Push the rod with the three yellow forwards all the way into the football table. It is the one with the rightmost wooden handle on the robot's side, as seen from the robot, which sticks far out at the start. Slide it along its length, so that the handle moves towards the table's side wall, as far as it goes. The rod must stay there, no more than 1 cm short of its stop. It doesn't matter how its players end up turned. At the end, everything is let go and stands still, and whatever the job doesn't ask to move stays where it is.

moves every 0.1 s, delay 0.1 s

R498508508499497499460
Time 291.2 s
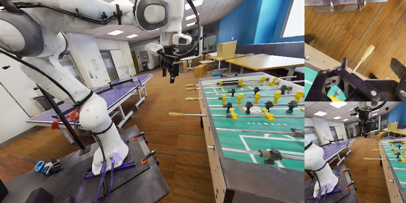C524 R519531387485596521471475592087e411463351

R497516516498494497460
R495526526496490495460
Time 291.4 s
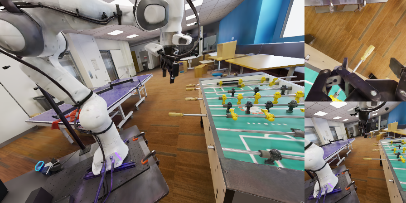C524 R518532388484596521470475592080e411462351

R494533532495487493460
R494533529495487493460
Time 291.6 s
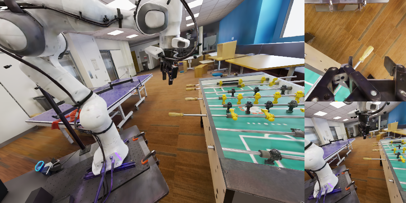C524 R518535392485597519466476591062e411462351

R494534528495486493460
R494534526495487493460
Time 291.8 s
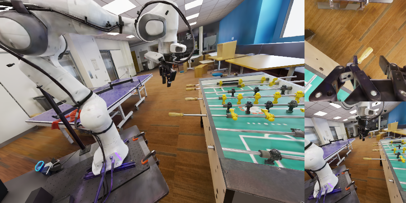C524 R516540398486598516459479589044e411462351

R494536527495486492460
R496527519496490494469
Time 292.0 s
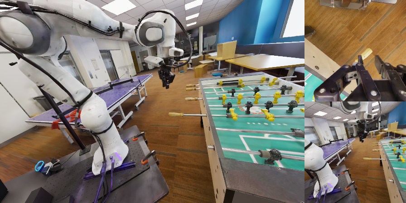C524 R515545402488598513453482587026e411462352

R496528520496490494478
R497530521496489493487
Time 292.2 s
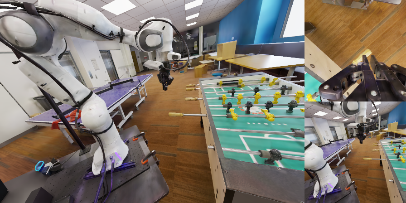C524 R514549406489599511449485584008e412462352

R497535525496487492500
R497528519497490494500
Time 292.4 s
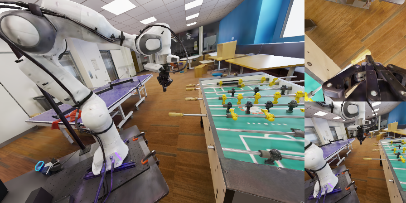C524 R514553409491599509444488582000e412462353

R497529519497489494500
R498531520496489494500
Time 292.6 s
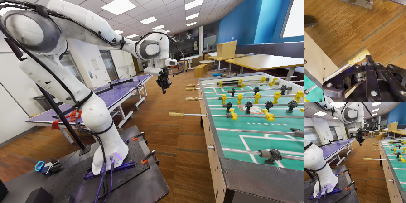C524 R512558413493600507440490579000e413462354

R498535524496487493500
R498528519496490494500
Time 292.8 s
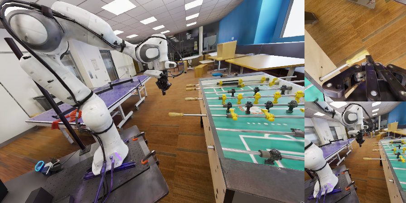C524 R512562416495600506436493576000e414462355

R498530520496489494500
R499532520496489494500
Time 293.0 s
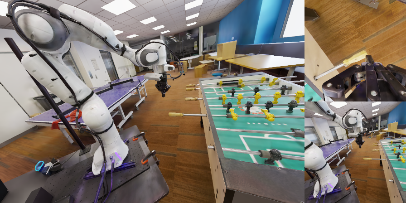C524 R511567419497600503432496573000e416461357

R498537523496488493500
R498529518497490494500
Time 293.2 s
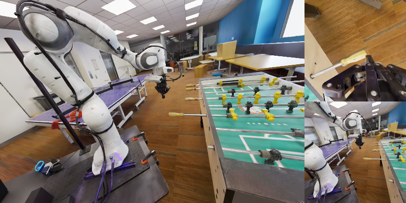C524 R511571422499600502428499570000e418461359

R498531518497490494500
R499533518497489494500
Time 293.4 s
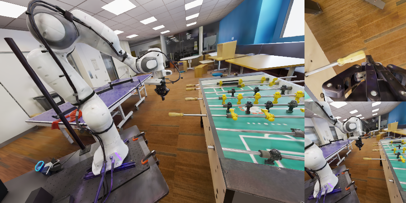C524 R510576426502600500425501566000e420461361

R498538521496488493500
R498530517497491495500
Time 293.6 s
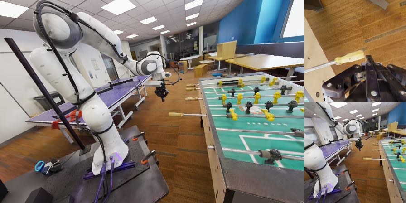C524 R509580428504600499421504562000e422461363

R498533517497491495500
R499535518497490494500
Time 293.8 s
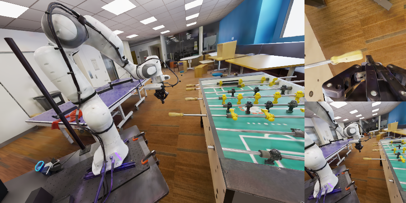C524 R508586431506600497418507557000e425462366

R499540519496489493500
R498532516497492495500
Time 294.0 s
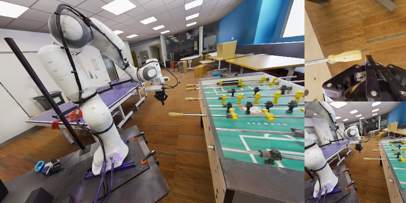C524 R509590433509599496416510553000e428462368

R498535515498492495500
R499537515498491495500
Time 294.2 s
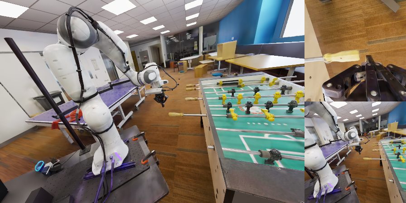C524 R508596435512599494413513548000e431463372

R499541515497490494500
R498533513498492496500
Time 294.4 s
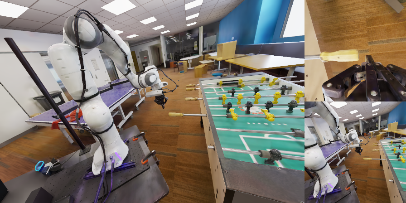C524 R508601437514599493411516544000e435464374

R498532512499493496500
R500528510499494497500
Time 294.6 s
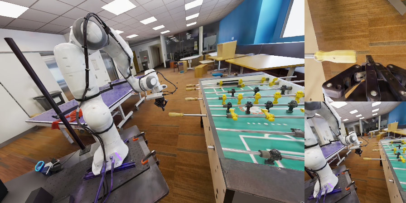C524 R507607438516598492410518539000e438465378

R501525509499495497500
R502523509500496497500
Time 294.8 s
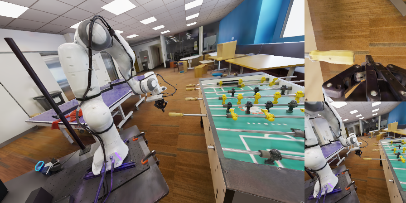C524 R507611439518598492409520536000e441466380

R503518509500497497500
R505515507
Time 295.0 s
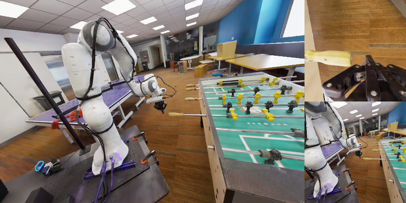C524 R506614439519598491408521534000e443467382

R505512506
R506510505
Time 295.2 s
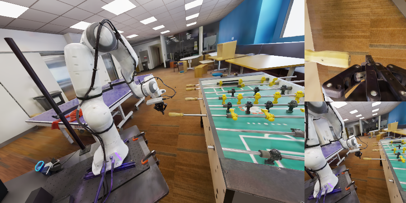C524 R506617440519598491408521533000e445468383

R506510505
R505510505
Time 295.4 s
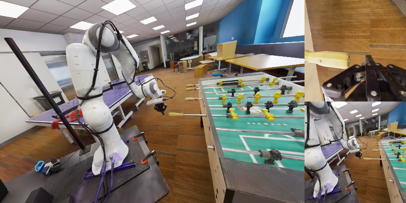C524 R506618440520598491408521532000e446469384

R505510505
R505507504
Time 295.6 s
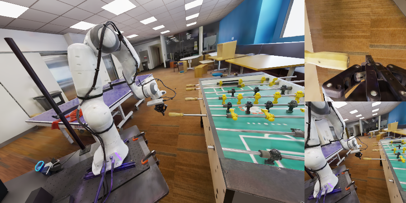C524 R506619440520598491408521532000e447469385

R505504504
R505501504
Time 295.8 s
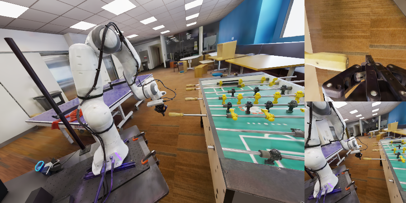C524 R506621440520598491408521532000e448470386

R505499504
R504499504
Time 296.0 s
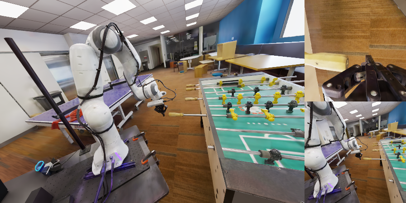C524 R506621440520598491408521532000e448470386

R503499503
R502500502
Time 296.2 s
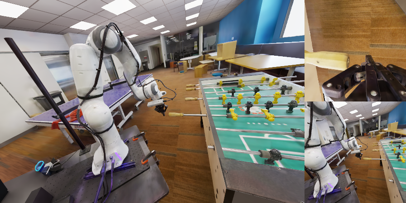C524 R507621441520598492408522533000e448470386

hold
hold
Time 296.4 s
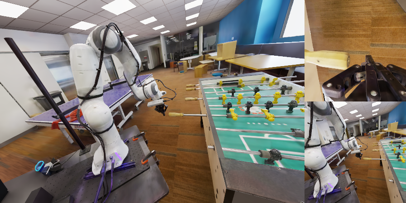C524 R507621441521597492408522533000e448470386

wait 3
R507500498
R514499496
R525499494
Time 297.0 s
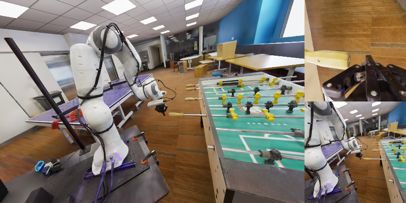C524 R508621441521597492408523533000e449471387

R533499491
R541500487
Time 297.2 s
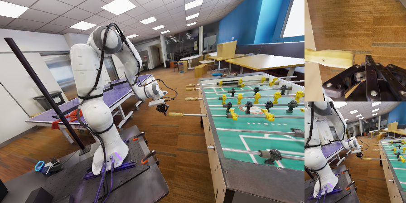C524 R511620441522597492409523534000e449471387

R545501483
R540502484
